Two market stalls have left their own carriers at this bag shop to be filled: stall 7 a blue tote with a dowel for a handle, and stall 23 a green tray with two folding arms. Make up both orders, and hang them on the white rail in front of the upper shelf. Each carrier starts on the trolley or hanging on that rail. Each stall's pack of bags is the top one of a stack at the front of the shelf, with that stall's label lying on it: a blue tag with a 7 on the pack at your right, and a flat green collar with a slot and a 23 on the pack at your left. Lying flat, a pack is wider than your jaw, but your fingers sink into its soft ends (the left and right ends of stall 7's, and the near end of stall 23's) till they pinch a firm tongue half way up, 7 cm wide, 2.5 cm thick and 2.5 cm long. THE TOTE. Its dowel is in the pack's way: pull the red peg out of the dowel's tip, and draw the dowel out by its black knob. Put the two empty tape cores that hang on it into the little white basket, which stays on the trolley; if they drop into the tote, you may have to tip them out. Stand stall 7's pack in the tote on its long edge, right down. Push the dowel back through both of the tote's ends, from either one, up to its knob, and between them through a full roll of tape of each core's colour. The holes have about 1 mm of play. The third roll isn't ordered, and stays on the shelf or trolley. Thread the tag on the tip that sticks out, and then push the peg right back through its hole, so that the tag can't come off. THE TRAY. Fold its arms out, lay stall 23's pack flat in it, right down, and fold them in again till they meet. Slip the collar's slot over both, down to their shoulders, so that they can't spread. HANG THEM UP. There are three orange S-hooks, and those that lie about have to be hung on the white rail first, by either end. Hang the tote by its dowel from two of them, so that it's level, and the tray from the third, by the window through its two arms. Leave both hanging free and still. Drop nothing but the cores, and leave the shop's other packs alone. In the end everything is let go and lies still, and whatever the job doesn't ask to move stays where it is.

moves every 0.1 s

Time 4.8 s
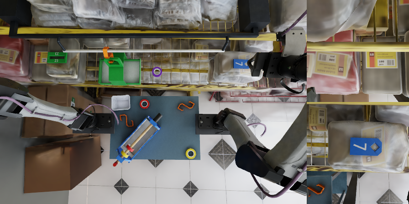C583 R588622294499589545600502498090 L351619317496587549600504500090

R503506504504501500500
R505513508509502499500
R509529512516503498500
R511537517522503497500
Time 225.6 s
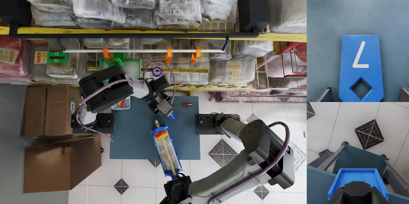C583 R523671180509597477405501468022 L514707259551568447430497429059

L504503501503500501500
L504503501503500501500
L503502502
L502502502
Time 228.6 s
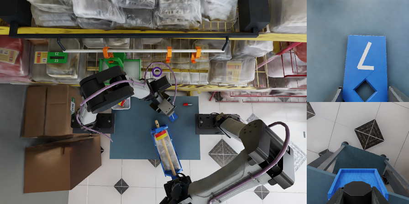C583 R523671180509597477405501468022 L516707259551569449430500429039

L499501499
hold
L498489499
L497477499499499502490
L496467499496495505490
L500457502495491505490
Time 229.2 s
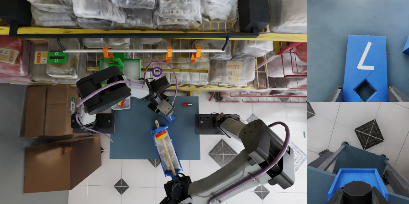C583 R523671180509597477405501468022 L512705258546571447432490428039

L504456505488479510490
L504460507481468517490
L501465507475459524490
L498466509472454528490
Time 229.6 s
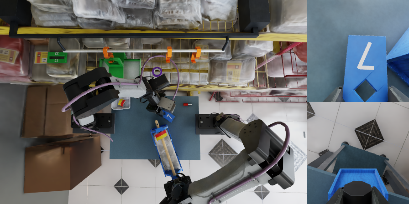C583 R523671180509597477405501468022 L509697257544572446461462416039

L496465509470452529490
L494464509470451530490
L493464507469450530490
L493464506469450531490
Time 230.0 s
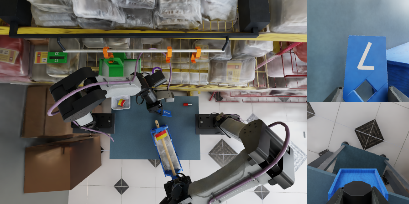C583 R523671180509597477405501468022 L505690258543573447521435427039

L495464506469450531490
L496464507469450532490
L497463507470451533490
L499460506471451534490
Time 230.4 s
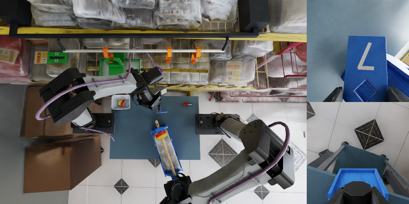C583 R523671180509597477405501468022 L500685258539574445574440471039

L500456503474456532490
L498455498475460530490
L497458496479468525490
L497462494481473521490
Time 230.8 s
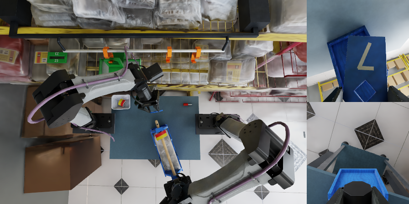C583 R523671180509597477405501468022 L498676257534574442594469514039

L501468492486480514490
L505472490490484508490
L510477486495490502490
L515479483499495497490
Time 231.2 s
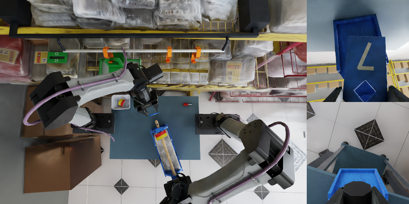C583 R523671180509597477405501468022 L496672254531573439594487531039

L514483487501498494490
L512486495501498493490
L511487502502498492490
L511486503502499491490
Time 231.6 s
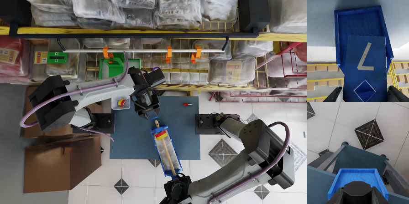C583 R523671180509597477405501468022 L497672250529573438594489532039

L511486503503499491490
L510487503503499491490
L509488503502500492490
L506493502501500494490
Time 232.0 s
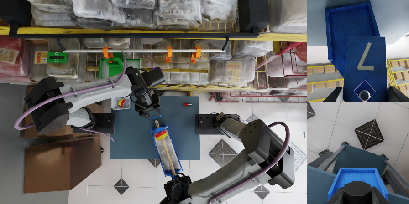C583 R523671180509597477405501468022 L499669251534572439593483532039

L503497501
L502499501
hold
hold
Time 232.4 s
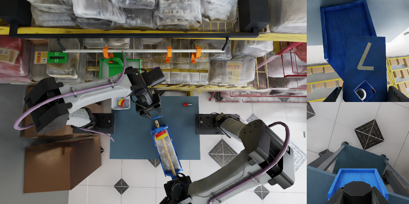C583 R523671180509597477405501468022 L500668251536571439593481532039

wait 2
L498499499
L496499498
L497499497
L497499496501501500490
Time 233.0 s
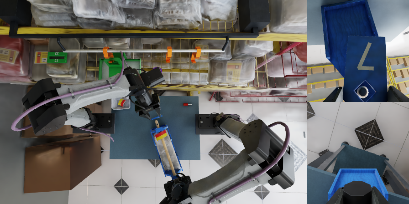C583 R523671180509597477405501468022 L499668250536571440593480532039

L500500495500502500490
L501500493500503501490
L503501492500503501490
L504501490500504501490
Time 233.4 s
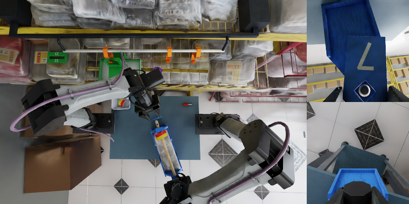C583 R523671180509597477405501468022 L499668249535571439593480531039

L505501489500503501490
L506500489
L508501487
L508501485
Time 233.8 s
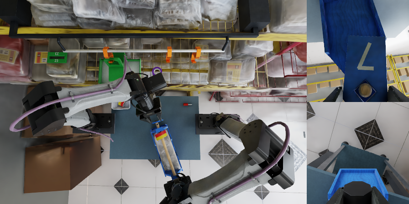C583 R523671180509597477405501468022 L500668245534571438594480528039

L507501485
L506501487
L505501492
L503501496
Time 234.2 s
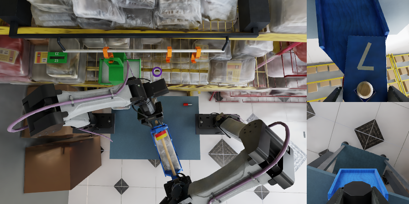C583 R523671180509597477405501468022 L502667241533570437594480528039

L502501499
hold
hold
hold
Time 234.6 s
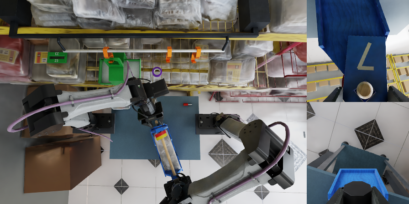C583 R523671180509597477405501468022 L502667241534571438594481529039

hold
hold
hold
hold
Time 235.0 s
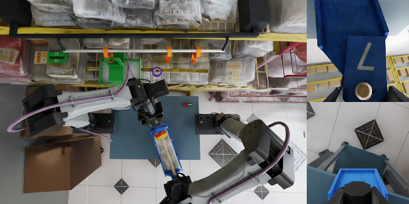C583 R523671180509597477405501468022 L502668241534571438594481529039

hold
hold
hold
L500500500500501500520
L500500500500501500520
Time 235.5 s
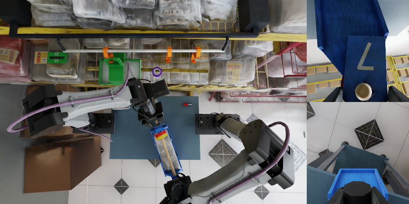C583 R523671180509597477405501468022 L502668241534571438594481529048

L500500500500501500518
hold
hold
hold
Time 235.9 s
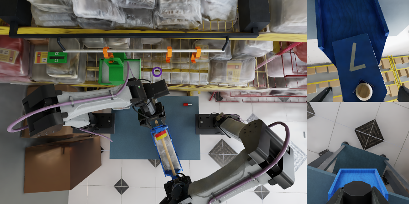C583 R523671180509597477405501468022 L502668241533571438594481529057

hold
hold
hold
hold
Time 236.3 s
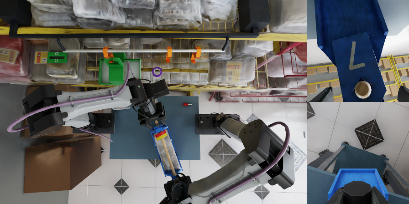C583 R523671180509597477405501468022 L502667241533571438594480528057

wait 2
L495501511
L490501521500501500500
L489502530501501499500
L488502533
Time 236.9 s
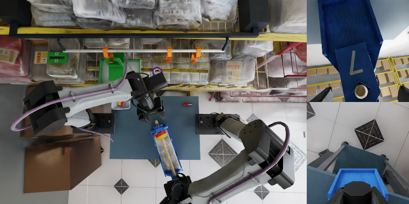C583 R523671180509597477405501468022 L501668248534572440594480528057

L494504524504506495500
L499507517508509491500
L513513516520518479500
L526518521530525468500
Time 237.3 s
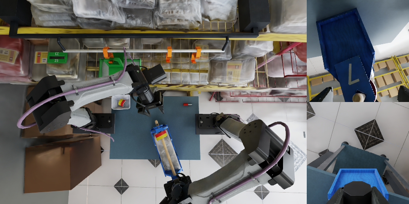C583 R523671180509597477405501468022 L502669255537573443592466517057

L537526524539531461500
L541531524545534459500
L544531524549535459500
L546528526552535459500
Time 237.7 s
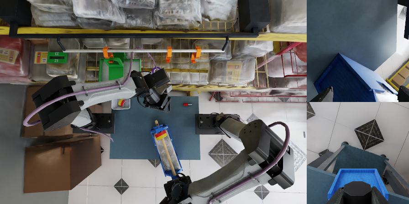C583 R523671180509597477405501468022 L511679259548577458572438470057

L547525527556535460500
L547521527558534461500
L545518525561532464500
L545514525562531465500
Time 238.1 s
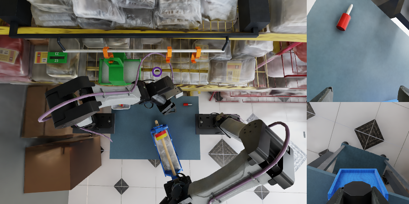C583 R523671180509597477405501468022 L521689263561575476532448421057

L536516522557526472500
L528519520551521478500
L521513517541515483500
L518506514533511485500
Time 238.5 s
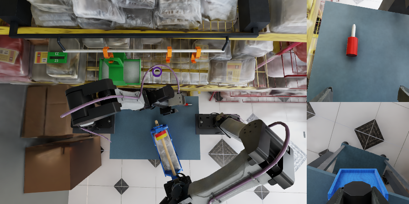C583 R523671180509597477405501468022 L527699266569572492505484401057

L515496512522507487500
L511491509514503490500
L507491507508501492500
L504494505505500494500
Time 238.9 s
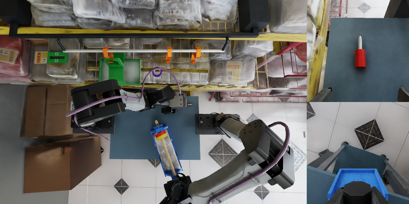C583 R523671180509597477405501468022 L530698268574568497500496400057

L503495503504500495500
L501497502503500496500
L501497502502500497500
L502498501
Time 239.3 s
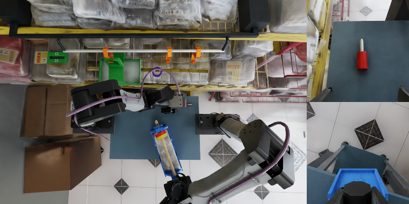C583 R523671180509597477405501468022 L530698269575566498499498400057

L502498501
hold
hold
L499502500
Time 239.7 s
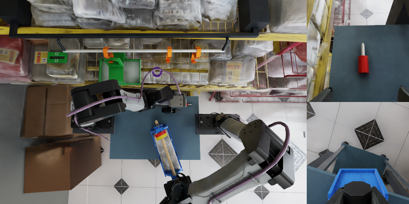C583 R523671180509597477405501468022 L531697269577564499499499400057

L499502500
hold
hold
hold
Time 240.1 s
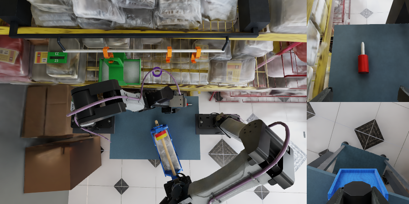C583 R523671180509597477405501468022 L530697269576565499499499400057

L506507500500500500477
L513513500500501500476
L519517501500501500487
L526513501
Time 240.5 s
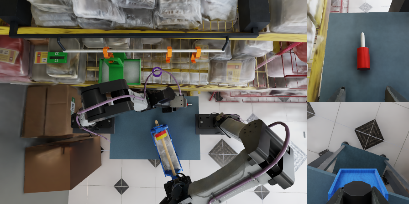C583 R523671180509597477405501468022 L532704269574568498499498400035

L526507501501501496500
L524505500501501496500
L520505500501501496500
L518504501501500497500
